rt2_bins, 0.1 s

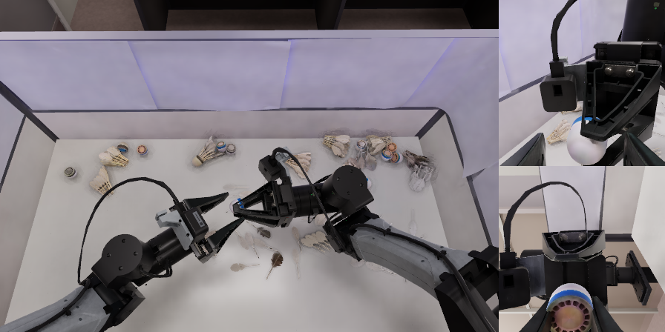R 317 1 211, -14 99 5, -2 4 -100, 24. L 316 22 214, 54 -84 2, -84 -54 -4, 51. Camera 142 -10 763, 43 -1 -90, -1 -100 0

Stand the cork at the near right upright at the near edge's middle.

0 128 128 128 128 128 128 208 128 128 128 128 128 128 125
